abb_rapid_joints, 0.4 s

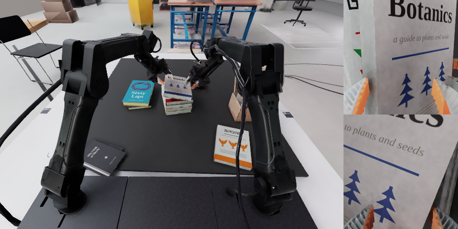R joints 15 137 125 -65 -33 1, 493 -98 132, 11 58 -81, 25 -80 -54, 42. L joints -20 133 124 -50 25 -33, 505 14 158, 27 -56 -79, 0 -82 58, 48. Camera -132 -9 539, 72 0 -70, 0 -100 0
T_ROB_R: MoveAbsJ [15.0,137.0,125.5,-64.6,-33.1,1.2], vmax, fine, tool0;
T_ROB_R: g_MoveTo 42.4;
T_ROB_L: MoveAbsJ [-19.6,133.2,124.3,-50.0,25.1,-33.3], vmax, fine, tool0;
T_ROB_L: g_MoveTo 47.9;

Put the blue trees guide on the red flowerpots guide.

T_ROB_R: MoveAbsJ [15.9,135.8,125.8,-58.3,-33.9,1.4], vmax, fine, tool0;
T_ROB_R: g_MoveTo 42.1;
T_ROB_L: MoveAbsJ [-20.2,134.4,123.7,-51.0,29.4,-32.4], vmax, fine, tool0;
T_ROB_L: g_MoveTo 47.0;
